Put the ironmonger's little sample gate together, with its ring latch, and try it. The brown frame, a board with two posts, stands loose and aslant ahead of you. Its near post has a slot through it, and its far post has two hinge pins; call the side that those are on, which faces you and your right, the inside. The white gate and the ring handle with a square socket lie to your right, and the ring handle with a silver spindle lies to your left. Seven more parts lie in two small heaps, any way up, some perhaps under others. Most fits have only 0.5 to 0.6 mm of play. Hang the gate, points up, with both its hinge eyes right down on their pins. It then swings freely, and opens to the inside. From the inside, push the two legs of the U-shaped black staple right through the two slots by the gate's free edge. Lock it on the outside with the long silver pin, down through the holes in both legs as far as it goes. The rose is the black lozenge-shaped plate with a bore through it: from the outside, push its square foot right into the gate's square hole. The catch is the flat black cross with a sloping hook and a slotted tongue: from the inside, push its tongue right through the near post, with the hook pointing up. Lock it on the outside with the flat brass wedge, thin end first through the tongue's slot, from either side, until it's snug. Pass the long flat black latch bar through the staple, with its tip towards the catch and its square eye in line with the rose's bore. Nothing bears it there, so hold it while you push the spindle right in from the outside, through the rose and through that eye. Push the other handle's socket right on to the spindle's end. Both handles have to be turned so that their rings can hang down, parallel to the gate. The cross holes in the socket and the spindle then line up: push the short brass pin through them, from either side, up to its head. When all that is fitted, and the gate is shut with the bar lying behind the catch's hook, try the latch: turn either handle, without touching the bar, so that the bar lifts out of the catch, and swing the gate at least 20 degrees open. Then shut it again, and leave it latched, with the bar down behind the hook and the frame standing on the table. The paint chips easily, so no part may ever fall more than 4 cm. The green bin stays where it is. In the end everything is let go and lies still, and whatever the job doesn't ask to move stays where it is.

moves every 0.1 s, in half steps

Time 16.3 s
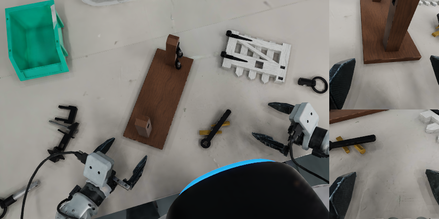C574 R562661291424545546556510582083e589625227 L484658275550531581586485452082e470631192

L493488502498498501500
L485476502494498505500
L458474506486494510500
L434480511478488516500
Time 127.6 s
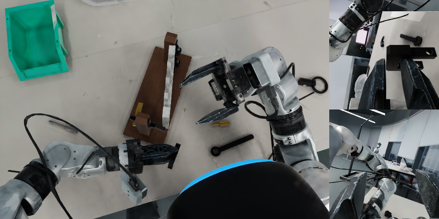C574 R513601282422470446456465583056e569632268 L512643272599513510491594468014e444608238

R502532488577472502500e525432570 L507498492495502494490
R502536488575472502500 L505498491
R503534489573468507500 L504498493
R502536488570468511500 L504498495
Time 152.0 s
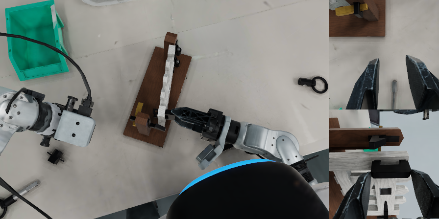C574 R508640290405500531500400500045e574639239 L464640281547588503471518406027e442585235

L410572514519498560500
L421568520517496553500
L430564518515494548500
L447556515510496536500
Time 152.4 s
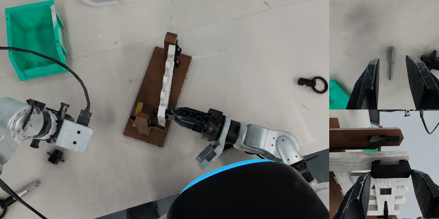C574 R508640290405500531500400500045e574639239 L451651285518598513467518407027e442586235

L462550514506498527500
L480542511504498514500
L489536509504498507500e500524508
L494522506e499518504
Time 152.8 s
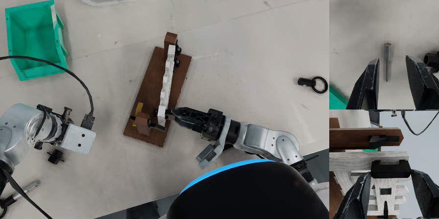C574 R508640290405500531500400500045e574639239 L448659285510599514466517407027e442588236

L495504511
L497494511
L500496508
L500496508
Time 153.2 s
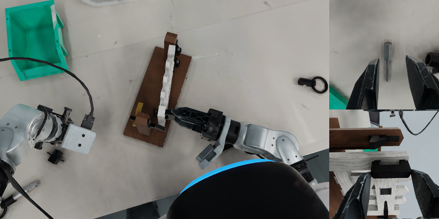C574 R508640290405500531500400500045e574639239 L447659286509598515466517407027e442589236

L500498506
L498498506
L499498504
hold
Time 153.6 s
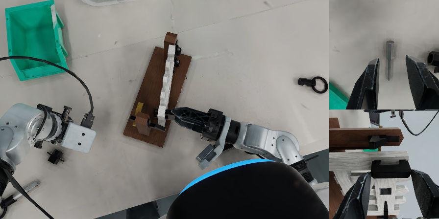C574 R508640290405500531500400500045e574639239 L447658286509598516467518408027e442589237

hold
hold
L499516504
L496532507500498500500
L496540505
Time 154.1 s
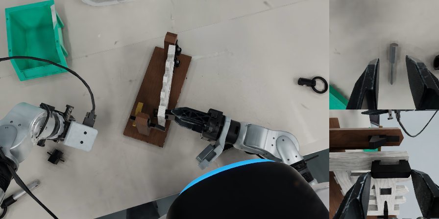C574 R508640290405500531500400500045e574639239 L448661288510598517467519408027e442591238

L496536501
L494530498
L495524496
L495518494
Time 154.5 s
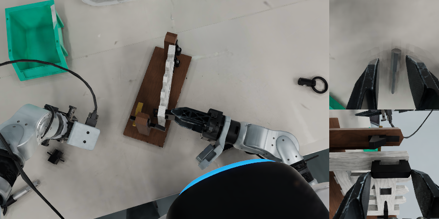C574 R508640290405500531500400500045e574639239 L448666289510598517467520408027e443593240

L497514495
L497510495
L496508493
L496506493498500501473
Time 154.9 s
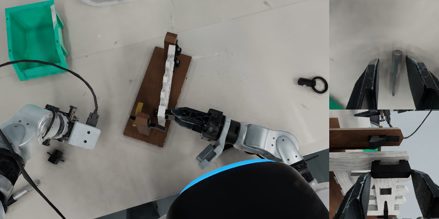C574 R508640290405500531500400500045e574639239 L448667289509598517467520408020e443594241

L497506491498500501473
L498504493498500499488
L498504493498500499490
L497504495498500499490
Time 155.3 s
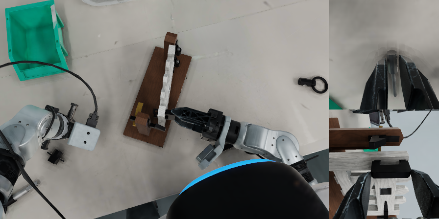C574 R508640290405500531500400500045e574639239 L448667289510598518467520408012e443594240

L497504495498498499490
L499498496
L499492496
L499484496
